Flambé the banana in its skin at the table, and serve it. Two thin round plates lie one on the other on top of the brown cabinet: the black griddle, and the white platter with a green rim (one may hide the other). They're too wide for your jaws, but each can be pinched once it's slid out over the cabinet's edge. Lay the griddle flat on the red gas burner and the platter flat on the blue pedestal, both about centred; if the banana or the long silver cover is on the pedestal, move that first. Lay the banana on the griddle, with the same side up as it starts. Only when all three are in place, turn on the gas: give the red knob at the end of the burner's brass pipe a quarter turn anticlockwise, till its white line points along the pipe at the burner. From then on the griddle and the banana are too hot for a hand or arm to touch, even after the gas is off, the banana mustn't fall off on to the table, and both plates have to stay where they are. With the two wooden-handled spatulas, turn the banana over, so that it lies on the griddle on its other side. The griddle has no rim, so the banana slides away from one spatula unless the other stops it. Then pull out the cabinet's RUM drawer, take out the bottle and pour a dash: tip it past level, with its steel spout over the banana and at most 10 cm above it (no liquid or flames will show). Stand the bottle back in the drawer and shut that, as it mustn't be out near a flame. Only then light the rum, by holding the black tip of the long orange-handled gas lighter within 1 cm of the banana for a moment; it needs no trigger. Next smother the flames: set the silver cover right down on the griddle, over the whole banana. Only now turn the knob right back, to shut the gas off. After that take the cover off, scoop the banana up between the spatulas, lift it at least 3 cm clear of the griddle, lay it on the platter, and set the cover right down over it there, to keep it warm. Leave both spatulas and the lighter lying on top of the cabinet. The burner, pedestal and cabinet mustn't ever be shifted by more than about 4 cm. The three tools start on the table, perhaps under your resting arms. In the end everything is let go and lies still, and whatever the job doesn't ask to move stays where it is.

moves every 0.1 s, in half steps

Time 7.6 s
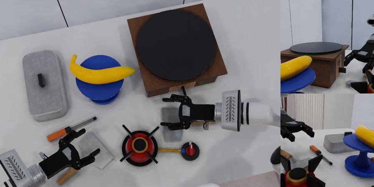C570 R518736322408536513510490599062e578674275 L470731300577524559561496421062e435675228

R507494505498502500460 L501496508499502504495
R517488509494506499460 L501492516499502508500
R534476518490512496460 L505486531500504514500
R543466523487516496469 L509482540499508520500
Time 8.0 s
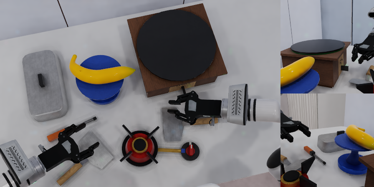C570 R523733325409538517517495598012e577675273 L469729305577530557559500420058e438677228

R530474515490512496481 L507484534501506516500
R532474515490512496495 L508482536501508516500
R543468521487516496500 L507482544497508520500
R550464529487516494500 L507472554500508524500
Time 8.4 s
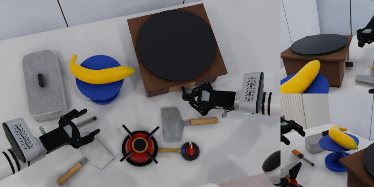C570 R532726330413543523527503596000e575676272 L470725314574541553555506417058e439676231

R545468534485518491500 L508476550500510526500e486488522
R545470548488520490500 L508478550500512526500e479484529
R535474544491518492500 L496478546502508523500
R526482551493518491500 L498484536502508525500
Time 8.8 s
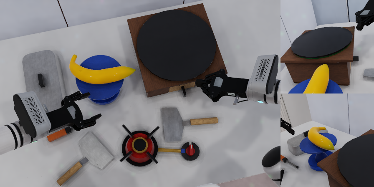C570 R540721339419550531541510591000e574675274 L471721322570554547548514413058e437674237

R522488562494520489500 L499490528500510526500
R519490566496518487500 L499490528500508524500
R515494567496518487500 L498494524500508522500
R512496573496520487500 L499496518498510524500e482480523
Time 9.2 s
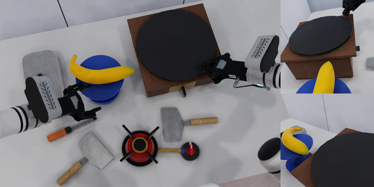C570 R543720352428558539554511583000e572673278 L472720327563565542539520410058e436671242

R512496573496520487500e493488517 L499496518498508524500e482478525
R512496573496520485500e495486519 L494492523502508525500
R516496576496522485500 L497496520500508524500
R512496573496520485500 L499496520500510524500
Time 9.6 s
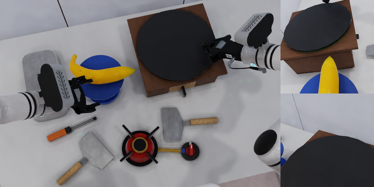C570 R546719366441566547567508573000e570669282 L472719330553576539530526408058e434667247

R512494573496520485500 L499496518500510524500
R512494575496520487500 L499496518498508524500
R512494575496518487500 L499496518498508524500
R513496569496518487500 L499494520500510524500
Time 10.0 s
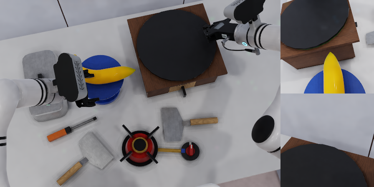C570 R548720380454573551578506563000e568664288 L471719334542584535520529406058e436662254

R512498561498516488500e514476525 L499496518500510524500
R510500548500512490500e519482517 L499496516499508520500
R512500535501510494500 L500496512500504514500
R512504526501506494500 L498496514499506518500
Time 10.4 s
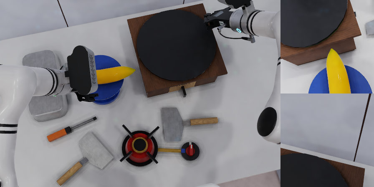C570 R549720389463576554583501556000e570660292 L471719336532589532512530405058e438658260

R505510521499504496500 L500498514499508520500
R505510517 L501494516499506518500
R506504515500504498500e517494505 L500496512500504514500
R505504509e518500501 L500496512499506516500
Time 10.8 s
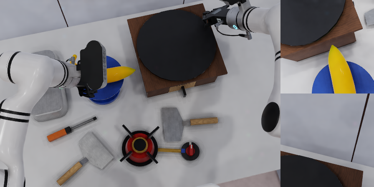C570 R549722391465577554584500554000e571658294 L471718339522593530504530405058e441653264

R505506505 L500498512499506518500e512472522
R506510501 L504496513499508518500e514470523
R502504500 L500494510500504510500
L500494510501502506500
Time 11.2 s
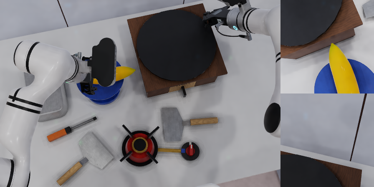C570 R550723392465577554584500554000e573658294 L471718341514595529498529404058e444649268

L497498508501502508500
L501498506501502506500
hold
hold
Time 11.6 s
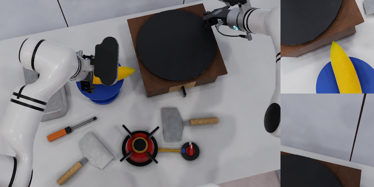C570 R550723392465577554584500554000e573658294 L471718342511595529496530405058e445648269

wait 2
R500512502 L502508502
R497522504 L503516505498498500500
R499520504 L505524505
R501508506 L509526508500498502500
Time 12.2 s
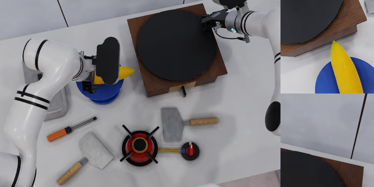C570 R550727392465577554584501554000e573657294 L471721343511595528497529404058e447648269

R502506502 L507522507
R500508500 L507518505
R500510498 L503514505
R501510496 L503514505
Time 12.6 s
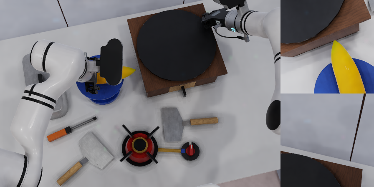C570 R550727393465576555585500553000e573657295 L472725344510595528498529404058e449648270

R501512494 L503512505
R501512492 L504508503
R501512492 L502510502
R502512490 L501512504
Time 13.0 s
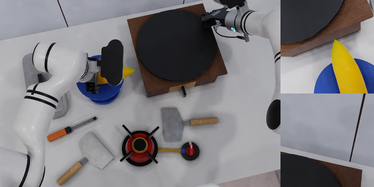C570 R550727394465576555585500553000e573657295 L472728344510595528498529404058e450648270

R502512490 L504510503
R502512490 L504504503
R502512490
R502512490
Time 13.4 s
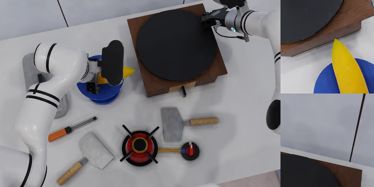C570 R550727394465576555585500553000e573657295 L472729345510595528498529404058e451648270

R502512490
R502512490
R502512490
R502512490
R502512490
R502512490 L502500500500500500460
R502512490 L500500500500500500460
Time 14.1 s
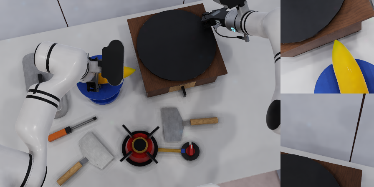C570 R550727394465576555585500553000e573657295 L473728345510595528497529404043e451647270

R502512490 L500500498500500500460
R502512490 L500500498500498500460
R502512490 L498502498500498500461
R502512490 L498502500500500502461
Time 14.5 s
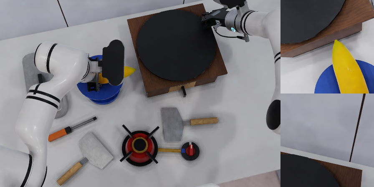C570 R550727394465576555585500553000e573657295 L473728345510595529498529404040e451648270

R504504490 L498494500
R506498489 L500484500
R506494491 L495476491500498500490
R505490495 L487470480500494500490
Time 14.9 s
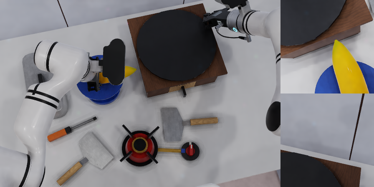C570 R551726392465576554585501553000e573657294 L473725343510595528498529404040e449649269

R503496496 L473482455500488500490
L464494439500482500490
R501504496 L467506446498486502490
R499502496 L468508448498486502490
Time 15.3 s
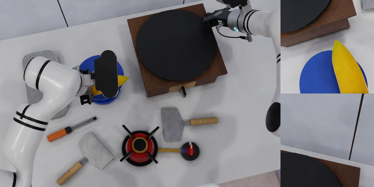C570 R551725392465576554585501553000e573658294 L468723333507595529507529405039e442656262

R497502493 L469508440500484500490e461532457
R495502495 L463512429500482500490e458536448
R495502495 L461512431500482500490
R497500495e507508493 L461512433500482502490
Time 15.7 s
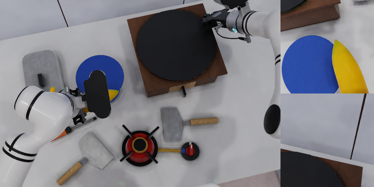C570 R550726391465577554584500554000e573659293 L462724321503595531518530406039e435663252

R497500495e509508493 L463512429498482502490
R498500498 L463514431498482500490
R498498498 L463516433500480500490
R496498497 L462516435500480502490
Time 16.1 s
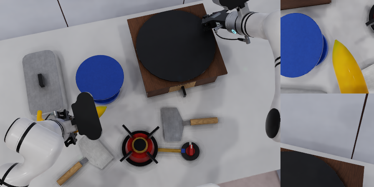C570 R549726390465577554584500554000e574660292 L455727307499595531530530409039e432669241

R496500497 L460524438500480502490
R496502497 L459530442500478500490
R497502495 L458532446500478500490e480510438
R495502495 L458536450500478500490e480506440
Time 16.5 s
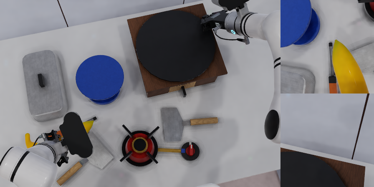C570 R549725390465576554585500553000e573661292 L448732296495595530542530414039e430673229

R495502495 L451540455500478502490
R495502495 L449542453500476502490
R495502493 L453542454500476500490
R495502493 L455542456500476500490
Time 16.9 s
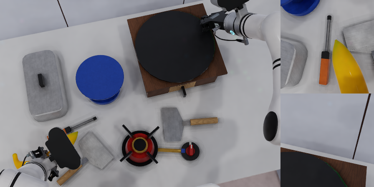C570 R548725390465576555585500553000e573661291 L439741288489595529555530422039e428674217

R495502495 L460538461500480500490e487494455
R497502495 L476522476500488500490e482490477
R497502495 L479518482500492502490
R497502495 L482522485500492500490
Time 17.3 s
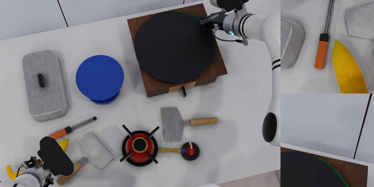C570 R548725389465576554585500553000e572662291 L434746283487595528561530427039e427673211

R497502495 L483526483500490500490
R497502495 L488518488500492500490
R497502495 L495516493e484490499
R497500495e509506495 L498516498e479488503
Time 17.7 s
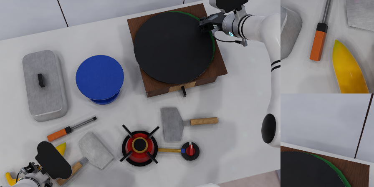C570 R547726389465577554584500554000e572662290 L433750281486595527565529430039e427673209

R496500497e509504495 L494512501
L496506501
R502498500 L498506502
R500498498 L498506502
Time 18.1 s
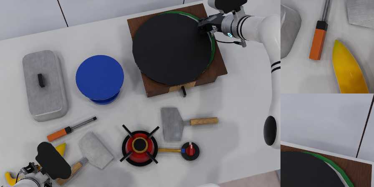C570 R547726388465577554584501554000e573663290 L432752281486595527564530429039e425672209

R496500497 L498504500e483490507
R494500497 Le480488509
R494500497 L495498503
R495500495
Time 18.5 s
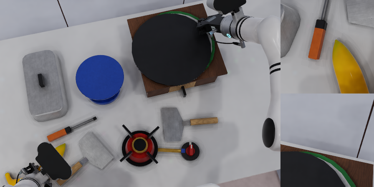C570 R546726388465577554584500554000e573663289 L432752281486595527564530429039e423671210

R497500495
hold
hold
hold
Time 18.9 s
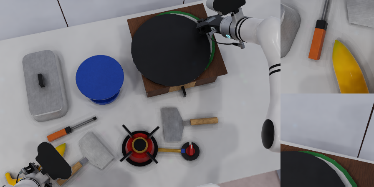C570 R546726387465577554584500554000e572664289 L432752281486595527565530430039e423670210

hold
hold
Le478484510
Le455468525
L494498501e448458534
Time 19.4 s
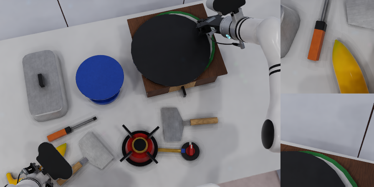C570 R546726387465577554584500554000e572664289 L433753281486595527565530430039e418667213

L494498501e449454538
Le450450546
L496500497e451444553
L493500495e454438559
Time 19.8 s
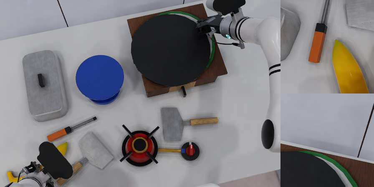C570 R546726387465577554584500554000e572664289 L433752282486595528564530429039e411660220

L491500494e459434564
L489500494e464432567
L489500494e472432570
L489500494e480432574
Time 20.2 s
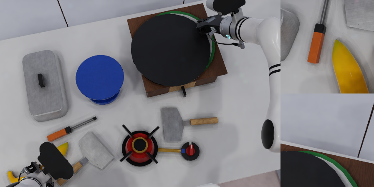C570 R546726387465577554584500554000e572664289 L434753281487595528564530429039e406651229

L488498496e487432577
L487498496e495432576
L487498496e503440569
L488500496
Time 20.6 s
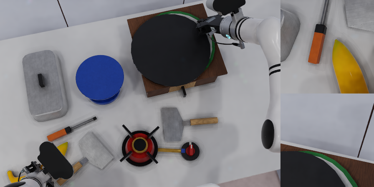C570 R546726387465577554584500554000e572664289 L433752282487595528563530429039e405642239

L489500494
L489502490
L493502493
hold
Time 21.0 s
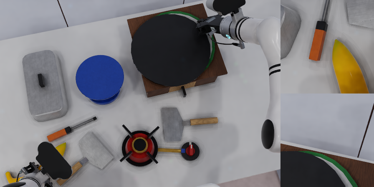C570 R546726387465577554584500554000e572664289 L432752281486595527564530429039e405640241

hold
hold
hold
hold
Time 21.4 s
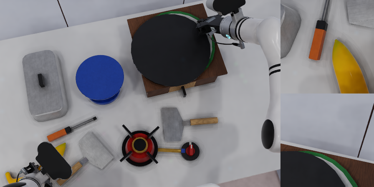C570 R546726387465577554584500554000e572664289 L432752281486595527564530430039e405639242

hold
L500500500500500500514
L500500500500500500513
L500500500500500500512
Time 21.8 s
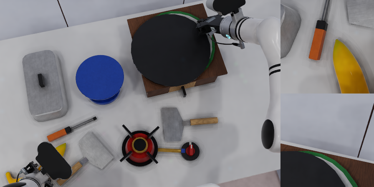C570 R546726387465577554584500554000e572664289 L432752281486595527564530430050e405639242

hold
hold
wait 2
R498500500 L500492500
R496500497 L500486498
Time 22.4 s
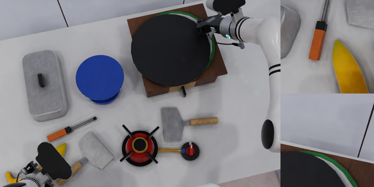C570 R545726387465577554584500554000e572664289 L433751281486595527564530429052e405639242

R493502495 L501470496e489498480
R491504492 L501456496e484494473
R486504487 L506456491499492494500
R483504483 L509460497498488489500
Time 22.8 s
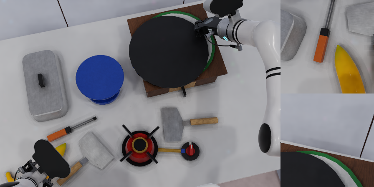C570 R543726386465576555585500553000e571666287 L434743281488596527567528431052e402636238

R479504480 L518470511499486480500
R477504478e503516480 L527478523500482474500e486482477
R475504478e507516481 L528484525501478472500e488490476
R479502478 L529492519499478469500
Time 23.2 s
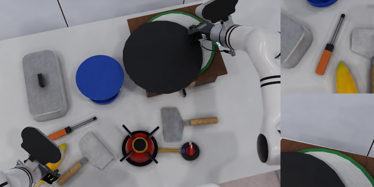C570 R539726382466577554584500554000e571669283 L441739286503596527579514440052e400632236

R479502478 L531492521499478467500
R475504478 L530490525499476467500
R475504478 L533490524499476469500
R475504480e513510486 L532490526499478469500
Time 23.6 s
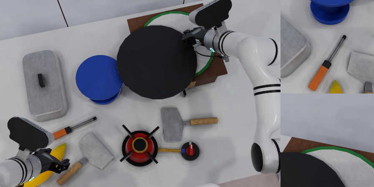C570 R534726378465577554584500554000e569671280 L448736291521593529588495453052e399631233

R482504485e524508492 L534490526499478467500
R497502491 L532488526499476467500
R510502500 L535490524499476467500
R510500502 L536490526499476467500
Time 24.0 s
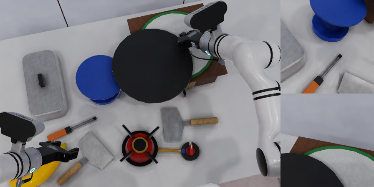C570 R532726376465576554584501554000e572671280 L455734297536587534591476466052e399632231

R531494521e533484520 L536492524499478469500
R550486541e545470536 L533492522499480469500
R554484541 L524496512500486478500
R550488543 L521498510497486481500
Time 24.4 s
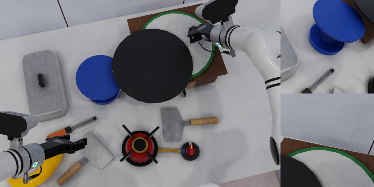C570 R540725381465577553584501554000e577667285 L460732301547579539588460476052e400638228

R549494549 L524496512499486480500
R561492557 L526494516500484478500
R551496549 L532496515497480471500
R540502541 L537492522499478467500
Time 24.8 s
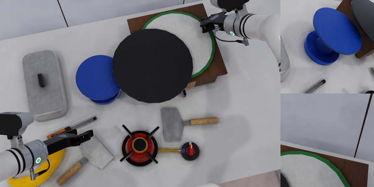C570 R549726390465577553584501554000e580660291 L465729306554571546583446486052e402645224

R522506524 L541492521498478465500
R511506508 L541492521498478465500
R501500504 L540490525498478465500
L541492523498478465500
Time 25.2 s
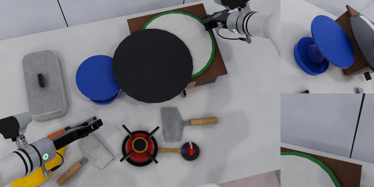C570 R551727391465577554584501554000e581658294 L472727312561557554570428497052e408656220

L540490525500478465500
L543490523500478465500
L543488523500478465500
L540488525500478465500
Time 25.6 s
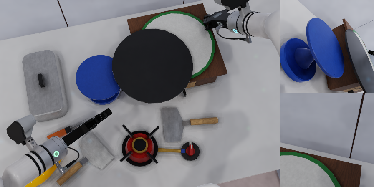C570 R551727392465577554584501554000e581658294 L479725318564543564551414506052e417666216

L540488525498478465500
L540488525498478465500
L526492514500488478500
L524494512499490480500
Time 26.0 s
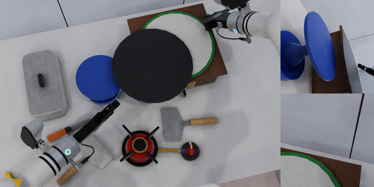C570 R551727392465577554584500554000e581658294 L485723322563531572534406511052e427673214

L521492518499486480500
L526492514500486478500
L515496509500492488500
L513498506500494490500
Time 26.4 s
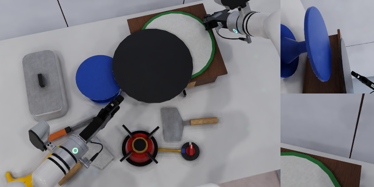C570 R551727392465577554584500554000e581658294 L488721325560524576523403513052e434677214

L511496508500492488500
L513496508500492488500
L511496508500494490500
L509496508500494490500
